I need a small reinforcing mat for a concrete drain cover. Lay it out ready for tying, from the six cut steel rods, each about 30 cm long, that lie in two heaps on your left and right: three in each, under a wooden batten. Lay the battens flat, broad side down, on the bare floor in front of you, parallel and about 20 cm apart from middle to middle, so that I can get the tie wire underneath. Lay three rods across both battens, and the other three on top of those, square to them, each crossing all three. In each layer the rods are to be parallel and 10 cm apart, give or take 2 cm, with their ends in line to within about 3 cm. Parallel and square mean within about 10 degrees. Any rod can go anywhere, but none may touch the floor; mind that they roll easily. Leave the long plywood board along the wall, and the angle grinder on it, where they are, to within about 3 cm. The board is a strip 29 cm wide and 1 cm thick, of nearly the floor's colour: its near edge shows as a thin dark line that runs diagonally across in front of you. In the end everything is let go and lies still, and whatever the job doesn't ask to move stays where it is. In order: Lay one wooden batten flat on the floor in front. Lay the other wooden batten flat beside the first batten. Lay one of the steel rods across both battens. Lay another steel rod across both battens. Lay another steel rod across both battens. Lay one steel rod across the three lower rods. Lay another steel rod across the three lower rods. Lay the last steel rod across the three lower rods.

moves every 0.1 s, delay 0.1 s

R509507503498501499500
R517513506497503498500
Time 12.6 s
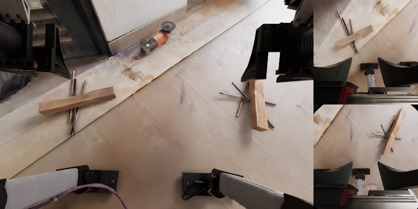C564 R565564303502587550600498498087 L430567307504589546600498495087

R534525511493505497500
R545534515491506496500
R556542518489507496500
R562546518487507496500
R565548518487507497500
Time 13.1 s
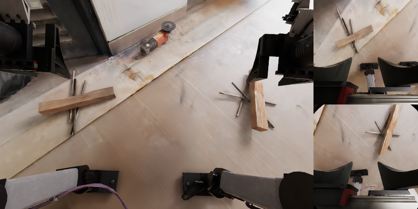C564 R583578310508592539599497487087 L430567307504589546600498495087

R566548518487507498500
R566546519488507499500
R567542521490506500500
R565543521492506500500
R562546519491506501500
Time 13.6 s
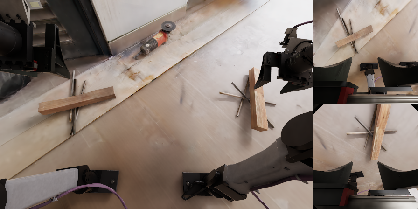C564 R608601318507598519597498475087 L430567307504589546600498495087

R550547515492506501500
R542547512493505501500
R527536507496503500500
R519526505498502498500
R513512503500501497500
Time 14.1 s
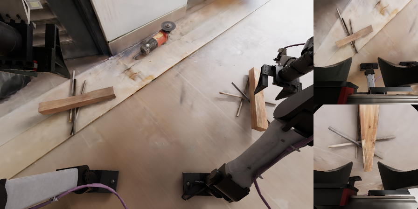C564 R622621323503600508595500469087 L430567307504589546600498495087

R509505500
R506505498
R506504498
R506504498
R506505498
R506504498
R504503498
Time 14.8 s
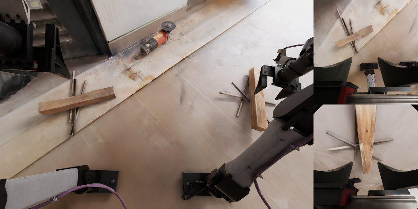C564 R623622323505600508595498468087 L430567307504589546600498495087

R502501499
hold
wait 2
R501502504502500500500
R503503508503499499500
R504504516507499499500
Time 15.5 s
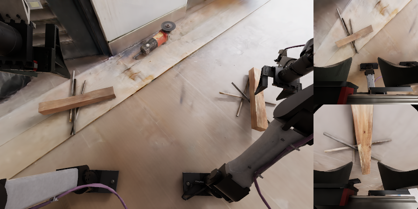C564 R625622324507599510595497468087 L430567307504589546600498495087

R505506523509498499500
R505506527511498499500
R504506529512497500500
R500508524509497501500
R496512518506497503500
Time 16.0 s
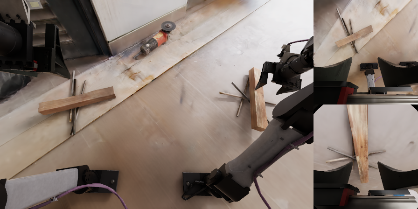C564 R630624334513596524595495468087 L430567307504589546600498495087

R493521510501497505500
R490528504498498506500
R490528502497498506500
R490525501497498506500
R490518502498498505500
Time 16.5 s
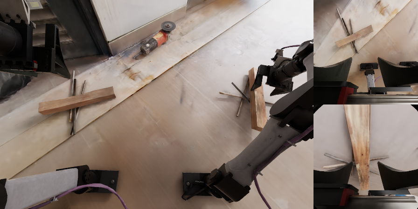C564 R630634334509597521595498468087 L430567307504589546600498495087

R491514502499498505500
R492507503500498504500
R492504504500498503500
R493501504501498502500
R493498504501498502500
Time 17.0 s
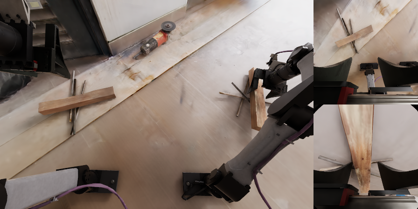C564 R629638334507598519595499469087 L430567307504589546600498495087

R493498504501498502500
R493497505502498502500
R495498504
R496498503
R498498502
R498498501
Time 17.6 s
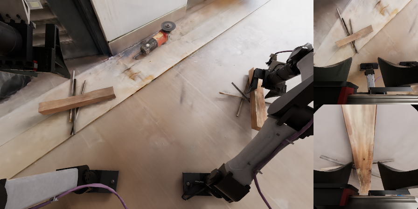C564 R629638334505598520595501469087 L430567307504589546600498495087

R499498501
R499498500
R499498500
R499498500
R500497501
R500497501
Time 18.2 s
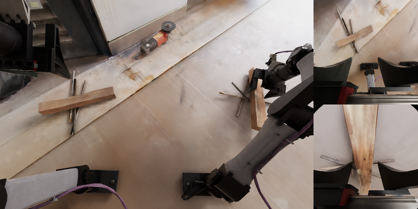C564 R628638334504598520595502470087 L430567307504589546600498495087

R500497501
R500497501
R500497501500500499460
R500497501500500499460
R500497501500500499460
R502497500500500499460
R502497500500500499460
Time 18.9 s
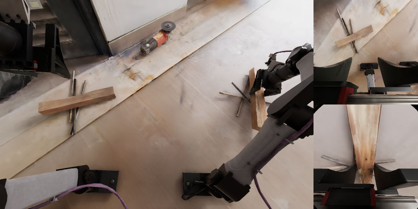C564 R628638335504598520595502470052 L430567307504589546600498495087

R501497500500500499460
R502491501501500498490 L498504502499502502500
R502485502502500498490 L496508503499504504500
R503471504505501496490 L492514506497508507500
R505457506508501494490 L489518508497511509500
R495437503507504494490 L486522510496515511500
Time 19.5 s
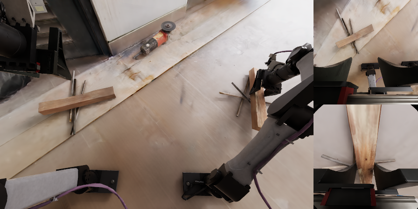C564 R628636335505598521595502470052 L429570309503590544599502490087

R485421500505507495490 L484526511494517513500
R464428493504510496490 L482529512493520514500
R449441490505513495490 L480531513493521515500
R433462477503515497490 L479532512492523515500
R428481471501517499460 L479532512492524515500
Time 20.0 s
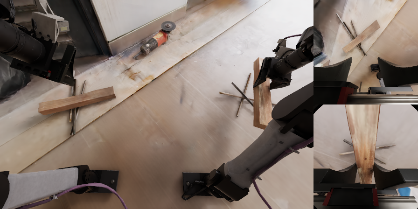C564 R610614330509597521593499464050 L424582314499593537593514467087

R428493468500518500460 L480532512491524514500
R429497466500519500460 L480532512491524514500
R430496468501520499490 L480533511491524513500
R430494469503520499490 L480533510490524512500
R431494471504520499490 L480533510490525511500
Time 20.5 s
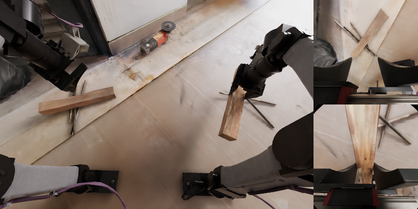C564 R576613315511598517588499453050 L417596319494596528577522440087

R431496471505521499490 L480534510490525510500
R431500471506522500490 L482535509490525510500
R431504470506522501490 L483535508489525509500
R434515471507523502490 L486533506490524508500
R436524473507523503490 L487532505490522507500
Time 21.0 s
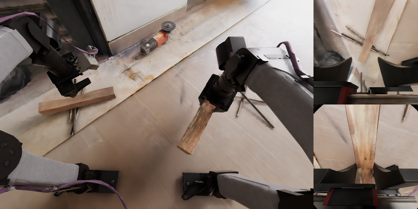C564 R544613302512597521581502442050 L412610323491598518554520418087

R451538481507523502490 L490527503492519505500
R466546488506523501490 L491525503493516504500
R486542494504520499490 L493519501495511503500
R497535498502516498490 L495516500497506502500
R503523502501511498490 L496510499498503501500
